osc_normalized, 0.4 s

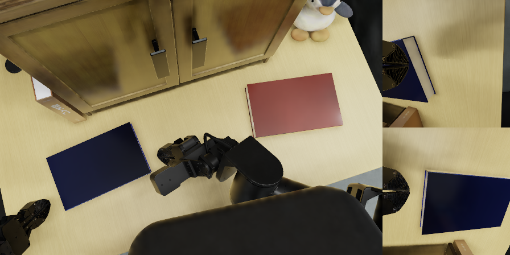R 256 60 82, 26 48 -84, 92 13 36, 0. L 223 392 89, 43 -35 -83, 89 5 44, 0. Camera 147 16 969, 17 -5 -98, -30 -95 0

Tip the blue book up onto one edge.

[0.000, 0.000, 0.000, 0.000, 0.000, 0.000, 1.00, -0.026, 0.034, -0.011, -0.060, 0.031, 0.048, 1.00]
